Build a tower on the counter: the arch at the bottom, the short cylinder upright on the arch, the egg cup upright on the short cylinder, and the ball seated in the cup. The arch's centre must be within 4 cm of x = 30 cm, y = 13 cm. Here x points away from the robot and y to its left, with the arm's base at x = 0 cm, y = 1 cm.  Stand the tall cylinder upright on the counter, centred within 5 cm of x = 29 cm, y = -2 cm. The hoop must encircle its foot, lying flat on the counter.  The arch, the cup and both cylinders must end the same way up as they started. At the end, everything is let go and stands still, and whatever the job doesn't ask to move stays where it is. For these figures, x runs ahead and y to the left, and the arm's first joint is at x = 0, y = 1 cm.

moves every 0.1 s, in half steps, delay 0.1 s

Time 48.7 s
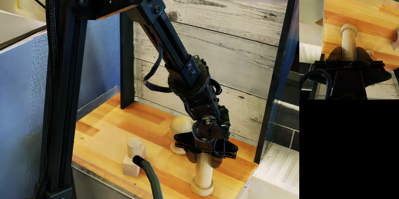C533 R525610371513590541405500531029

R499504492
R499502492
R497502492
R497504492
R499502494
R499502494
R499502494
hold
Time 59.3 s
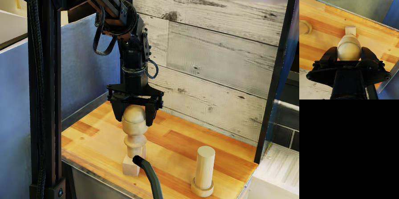C533 R495600387502600500404502527048

R496506498
hold
hold
hold
R500500500500500500514
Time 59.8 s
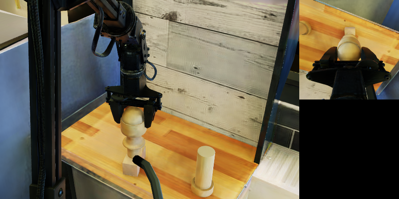C533 R495601386502600500404502526048

R500500500500500500509
R500500500500500500507
hold
hold
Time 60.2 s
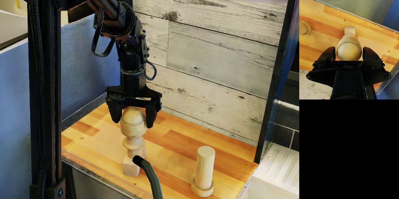C533 R494601386502600500403502526055

hold
R500480502
R501458506504500500500
R507436505504502500500
R511422505506504499500
R511410505508504499500
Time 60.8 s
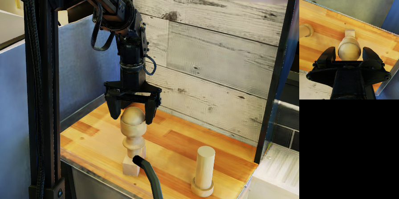C533 R494596385501600497403502526055

R506406501506502499500
R505438506506502499500
R505470506506502499500
R504488502
